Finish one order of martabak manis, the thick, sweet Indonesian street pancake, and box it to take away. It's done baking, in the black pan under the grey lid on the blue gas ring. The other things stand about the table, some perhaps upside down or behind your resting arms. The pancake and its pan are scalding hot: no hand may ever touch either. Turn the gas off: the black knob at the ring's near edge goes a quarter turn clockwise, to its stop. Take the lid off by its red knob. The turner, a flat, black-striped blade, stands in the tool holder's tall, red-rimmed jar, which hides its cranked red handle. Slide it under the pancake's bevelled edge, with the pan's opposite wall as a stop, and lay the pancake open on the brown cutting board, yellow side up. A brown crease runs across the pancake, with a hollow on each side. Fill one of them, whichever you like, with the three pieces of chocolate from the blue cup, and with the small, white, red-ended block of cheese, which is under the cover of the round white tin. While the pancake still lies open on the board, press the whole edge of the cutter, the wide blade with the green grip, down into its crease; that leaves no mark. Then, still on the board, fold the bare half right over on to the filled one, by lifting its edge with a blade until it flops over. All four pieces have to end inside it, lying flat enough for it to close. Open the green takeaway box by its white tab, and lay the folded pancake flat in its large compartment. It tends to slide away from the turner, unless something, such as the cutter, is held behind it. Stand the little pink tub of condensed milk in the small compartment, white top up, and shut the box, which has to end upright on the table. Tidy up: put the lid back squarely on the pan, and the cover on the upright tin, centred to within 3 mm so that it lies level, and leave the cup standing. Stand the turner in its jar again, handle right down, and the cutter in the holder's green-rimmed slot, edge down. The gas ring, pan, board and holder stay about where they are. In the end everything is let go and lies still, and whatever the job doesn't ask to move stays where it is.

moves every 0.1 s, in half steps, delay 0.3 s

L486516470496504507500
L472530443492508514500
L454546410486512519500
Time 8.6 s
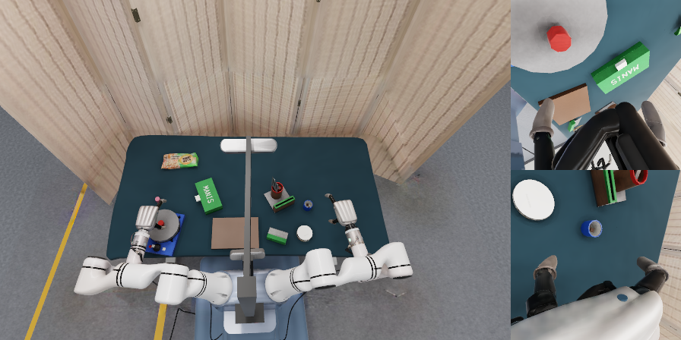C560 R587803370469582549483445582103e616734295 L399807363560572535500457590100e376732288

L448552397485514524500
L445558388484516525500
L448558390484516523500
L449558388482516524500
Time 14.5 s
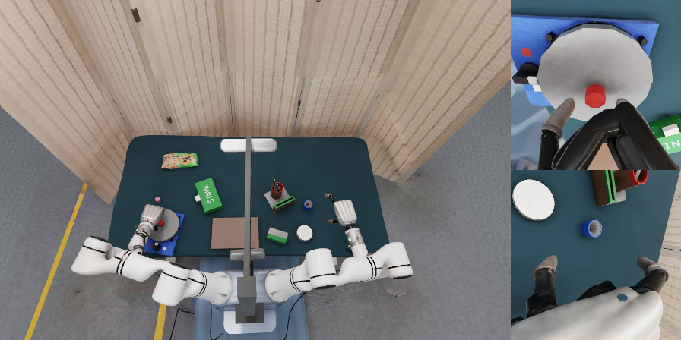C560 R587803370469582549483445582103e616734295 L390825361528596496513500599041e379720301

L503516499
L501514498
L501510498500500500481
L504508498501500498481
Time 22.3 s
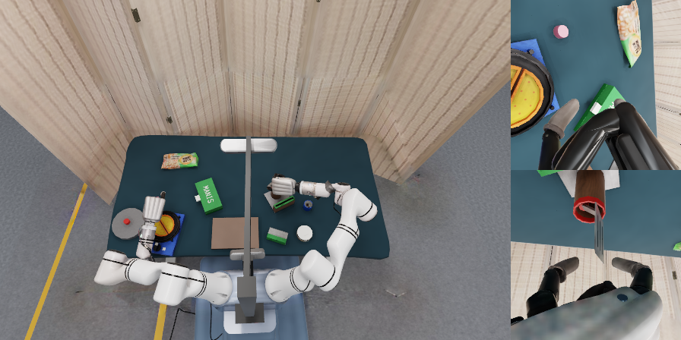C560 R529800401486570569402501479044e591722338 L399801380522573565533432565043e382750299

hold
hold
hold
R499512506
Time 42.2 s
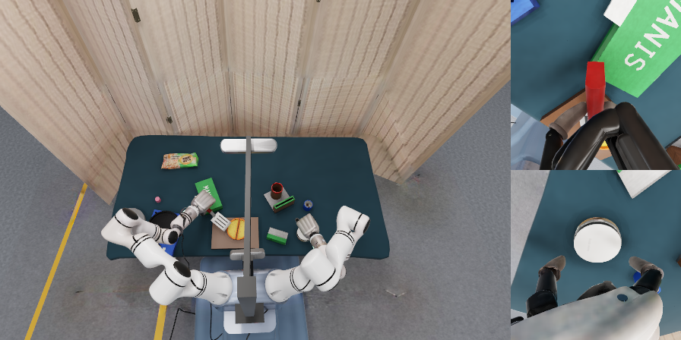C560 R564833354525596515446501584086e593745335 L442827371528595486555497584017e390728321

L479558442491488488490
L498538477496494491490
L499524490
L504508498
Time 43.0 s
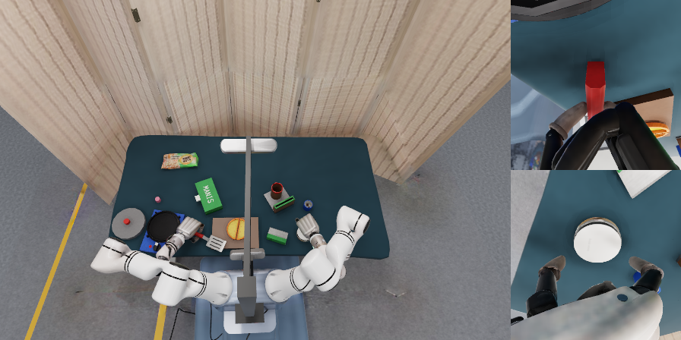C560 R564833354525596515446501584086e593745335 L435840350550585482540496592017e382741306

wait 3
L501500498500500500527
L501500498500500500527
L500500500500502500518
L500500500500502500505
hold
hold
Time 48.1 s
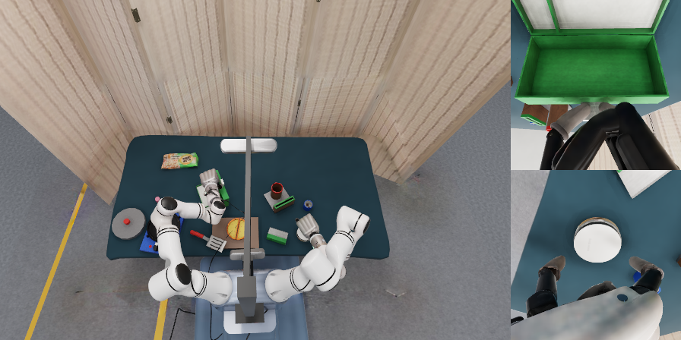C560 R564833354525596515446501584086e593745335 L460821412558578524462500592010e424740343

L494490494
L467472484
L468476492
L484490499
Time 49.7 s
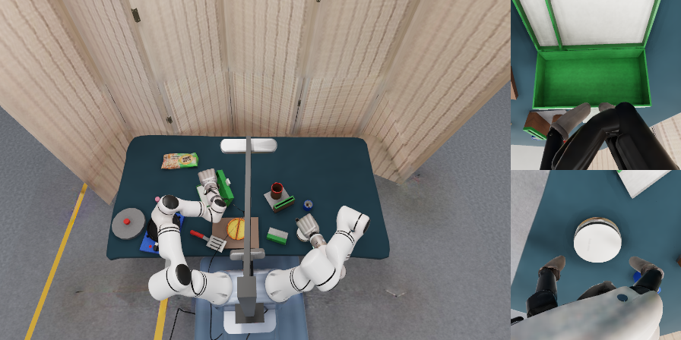C560 R564833354525596515446501584086e593745335 L448822409543589518465498594010e422737343

L374528483489510545514
L372528482488510546511
L374528483488508546514
L375532481486508545511
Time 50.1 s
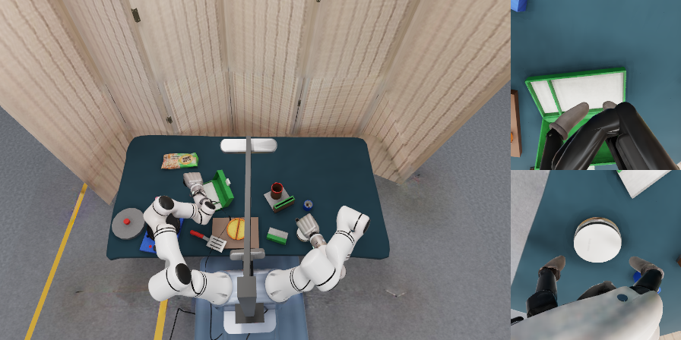C560 R564833354525596515446501584086e593745335 L422827406513599507473497596021e418737342

L376534480486510545513
L376532480486510545511
L397530481488508538512
L415526485490508531509
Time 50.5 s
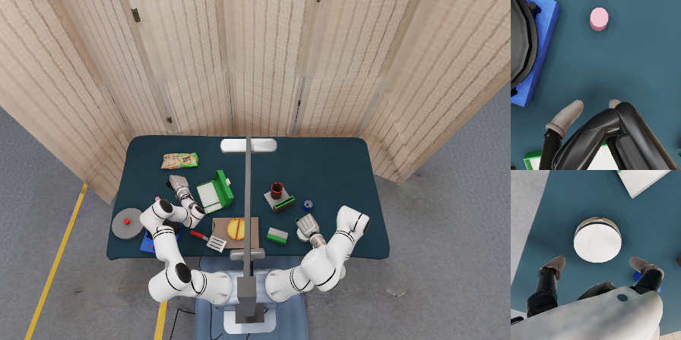C560 R564833354525596515446501584086e593745335 L396832403479598498480497598035e416742340

L454516490494506517506
L490508494
L503502499
hold
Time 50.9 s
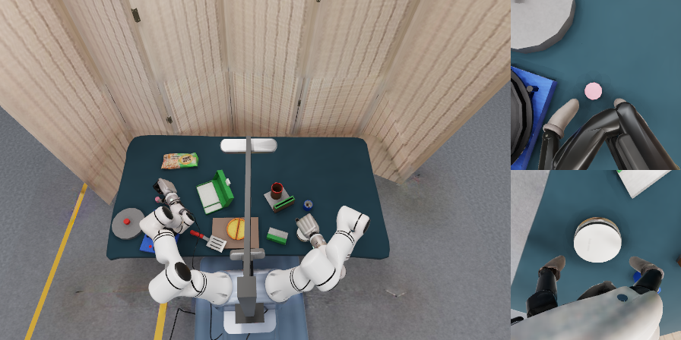C560 R564833354525596515446501584086e593745335 L378837400459591493484500599043e414749337

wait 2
L496514500
L492524497
L493528496
L497518498
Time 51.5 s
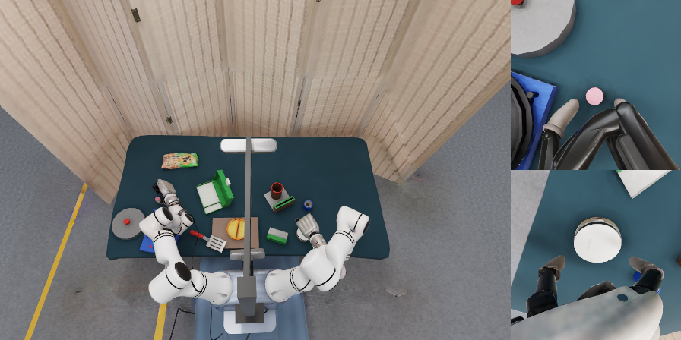C560 R564833354525596515446501584086e593745335 L378837400458591494485500599043e414750337

L497514498
L497514498
L497516498
L498514499
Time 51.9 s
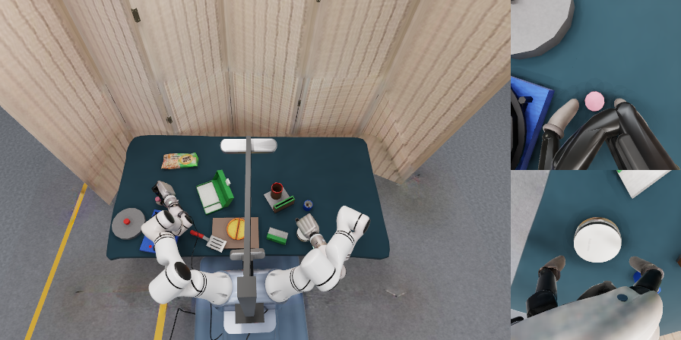C560 R564833354525596515446501584087e593745335 L377841400458591494485500599043e415754335

L497514498
L497514498
L498510499500500500460
L500504500500500500460
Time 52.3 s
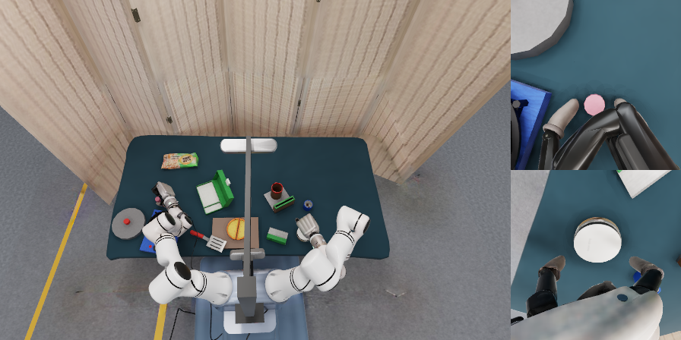C560 R564833354525596515446501584087e593745335 L376844399458591494485500599043e415756334

L500502500500500500478
L500502500500500500481
L502502501500500500481
L503502499500500500481
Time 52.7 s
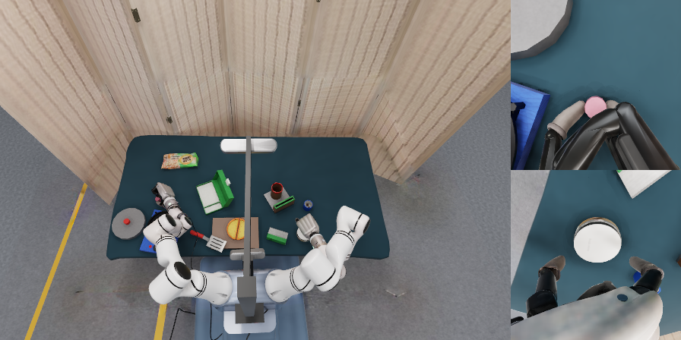C560 R564833354525596515446501584087e593745335 L375845399458591494485500599024e416758334

hold
hold
hold
hold
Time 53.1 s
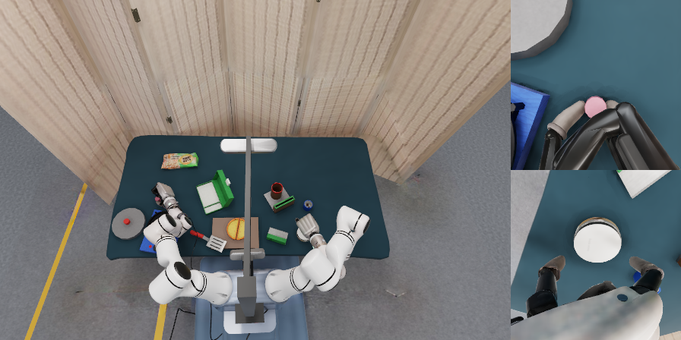C560 R564833354525596515446501584087e593745335 L375845399458591494485499599024e415756334

L503484499
L503466499
L517462503504500479490
L531466507506500459490
L543474506508502446490
L549484500509502440490
L550490496509502437490
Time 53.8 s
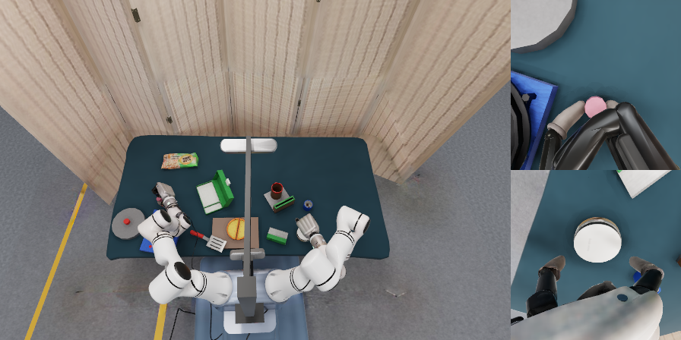C560 R564833354525596515446501584087e593745335 L381841398473596495485501599024e409748334

L550492496509502437490
L550494496509504437490
L548496495509504437490
L545498492507504439490
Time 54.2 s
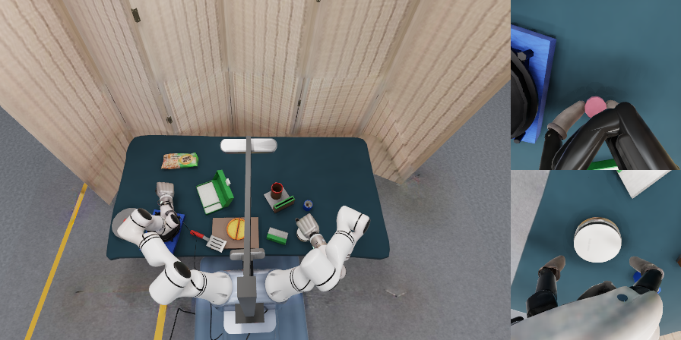C560 R564833354525596515446501584087e593745335 L394839398521598502486501599024e397739328

L546500491506504440490
L547506489504504444490
L542510489506504449490
L524510491505506473490
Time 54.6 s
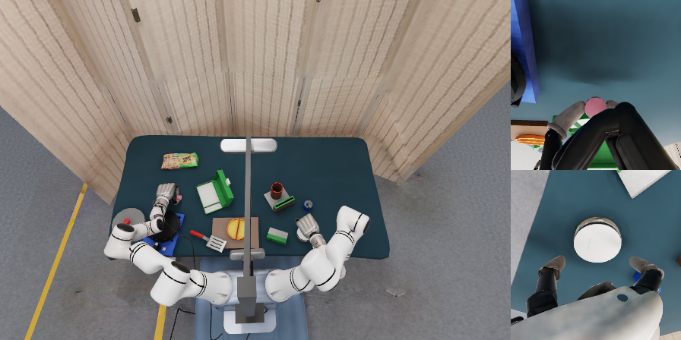C560 R564833354525596515446501584087e593745335 L406838398566575508488500599024e388743316

L517528492503506488490
L519536500503502483490
L515534498504504490490
L510522499
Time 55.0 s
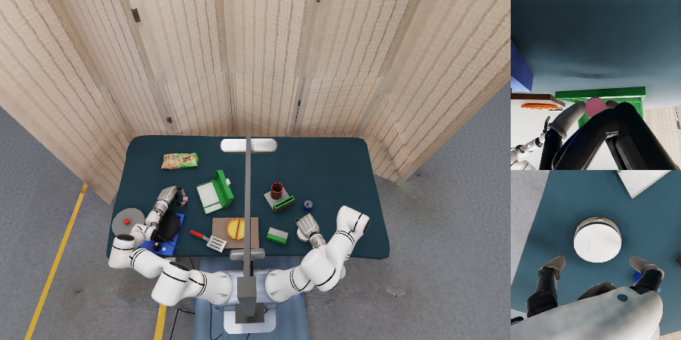C560 R564833354525596515446501584087e593745335 L412840397584554509488501599024e388752312

L503508502
hold
hold
hold
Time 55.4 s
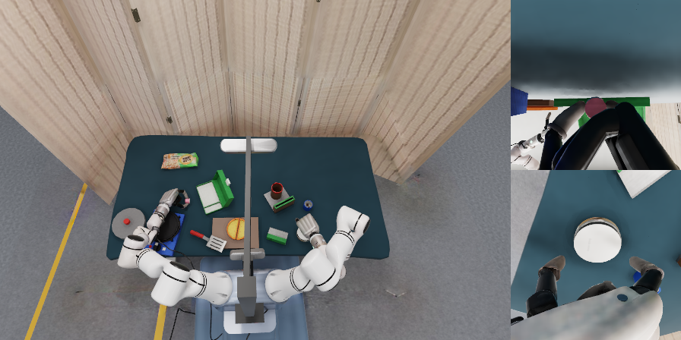C560 R564833354525596515446501584087e593745335 L414845397586550509490500599024e392758313

hold
L500498500499500502529
L500498500499500502529
L496498502500500500519
L493498503500498500506
hold
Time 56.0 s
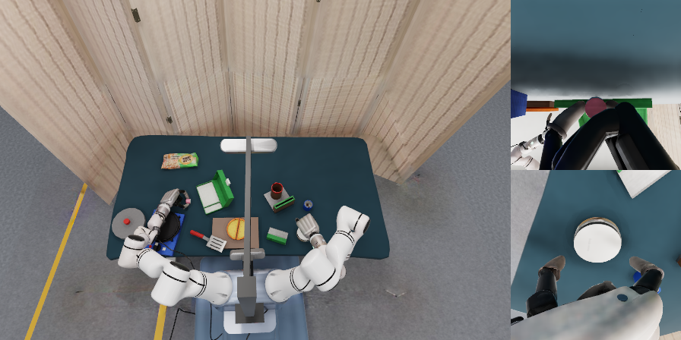C560 R564833354525596515446501584087e593745335 L415845396586550508491500600039e392758313

hold
L494500501
L494478501
L496456500501500503500
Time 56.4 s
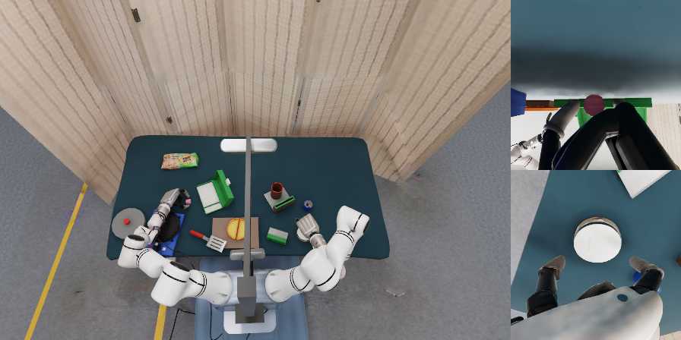C560 R564833354525596515446501584087e593745335 L415845397586550508490500600041e392757313

L489458507501496522500
L496476502496498528500
L507476504496496526500
L503484499495498527500
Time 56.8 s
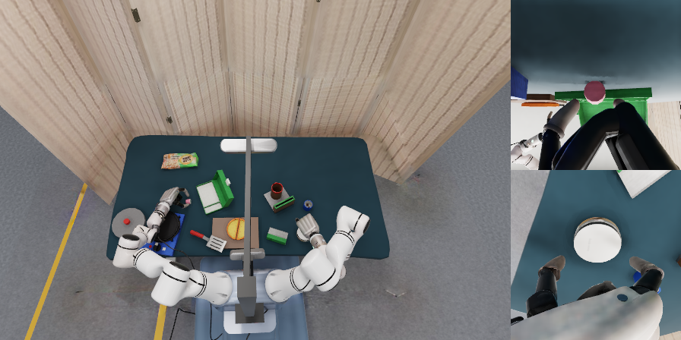C560 R564833354525596515446501584087e593745335 L413840397581559508491498600041e389752312

L507488497494494529500
L509492501495496535500
L510492504495496542505
L507492504495498549505
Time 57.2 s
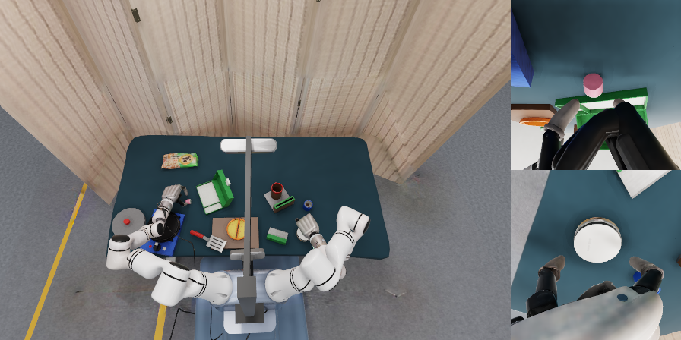C560 R564833354525596515446501584087e593745335 L414837396564576506492499600041e387745313

L511494505495498553500
L511496505495498558500
L518500502494500560500
L518502502493500561500
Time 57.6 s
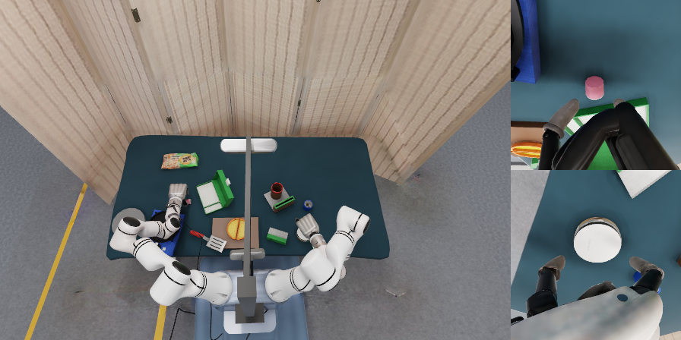C560 R564833354525596515446501584087e593745335 L414836397533594504490500600042e397740327

L518502502494500562500
L518502502495500561500
L517504499494500551500
L515504498495500542500
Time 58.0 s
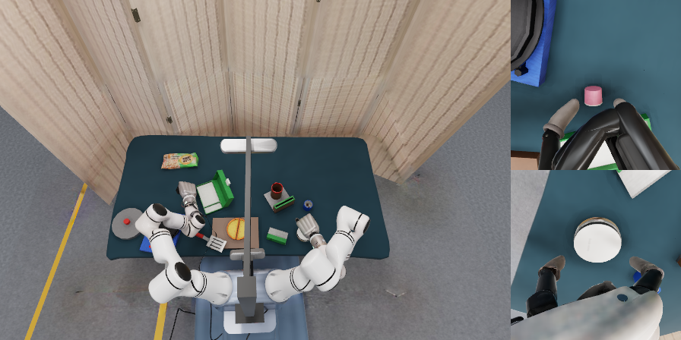C560 R564833354525596515446501584087e593745335 L416836398487599498490500599042e416745338

L508502498498500522500
L507504497500500507500
hold
hold
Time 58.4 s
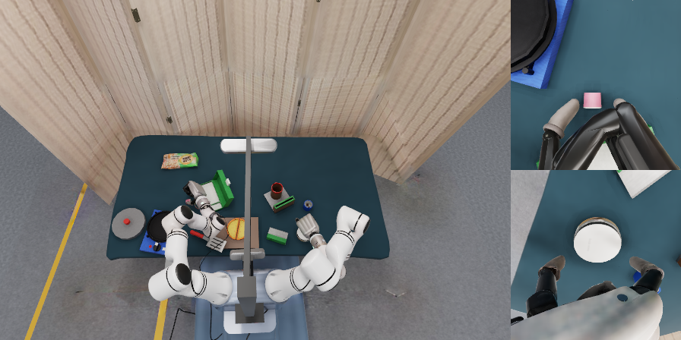C560 R564833354525596515446501584087e593745335 L418837397459591495490501599042e432754341

hold
hold
L497512498
L490522496500498500500
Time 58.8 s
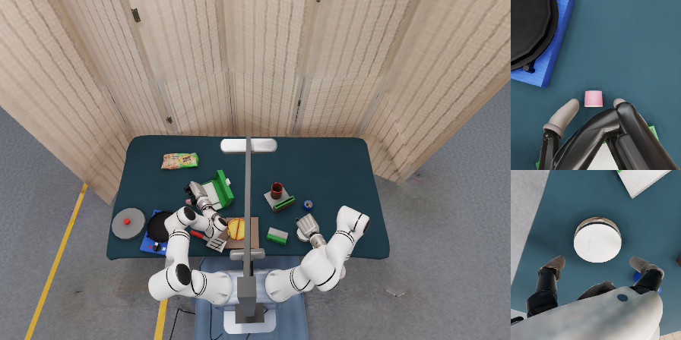C560 R564833354525596515446501584087e593745335 L418837397458591496490500599042e434756340

L490528494499496497500
L495518497
L497514498
L497514498500498500500
L496516495
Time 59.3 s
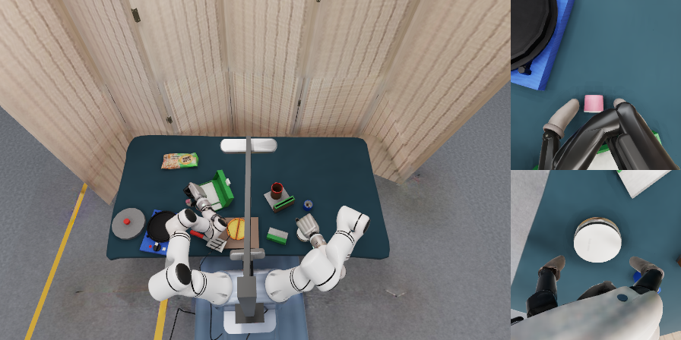C560 R564833354525596515446501584087e593745335 L416840397458591495488500599042e434758339

L496518495
L493518496498498499500
L495516497
L498510496500498500460
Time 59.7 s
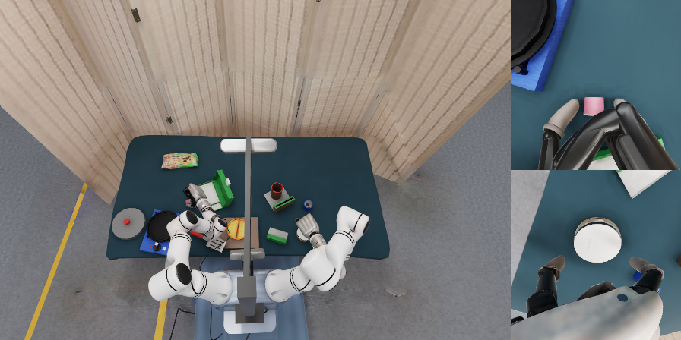C560 R564833354525596515446501584087e593745335 L415843397458591495487499599042e435760338

L499506497500498500460
L499502497498500499481
L499502497498500499481
L500502500500500500481
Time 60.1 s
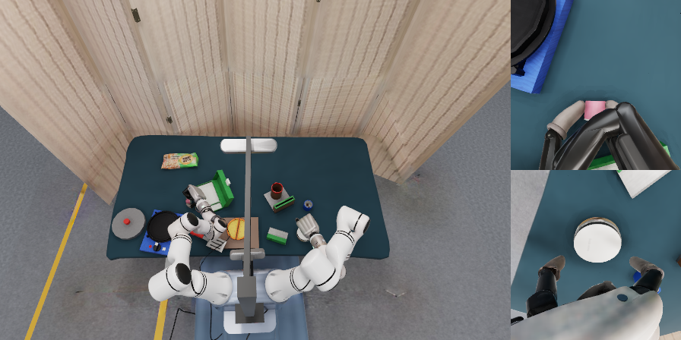C560 R564833354525596515446501584087e593745335 L415844396458591494486499599024e436762337

hold
hold
hold
hold
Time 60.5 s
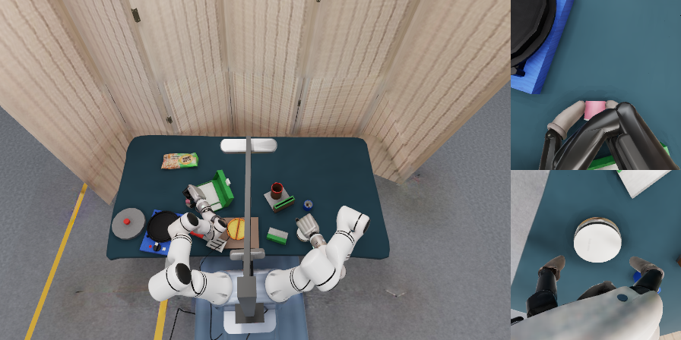C560 R564833354525596515446501584087e593745335 L415844396458591494486499599024e436762337

L501484498
L501468498
L512450500503500480490
L525444497504500463490
L534448495508502446490
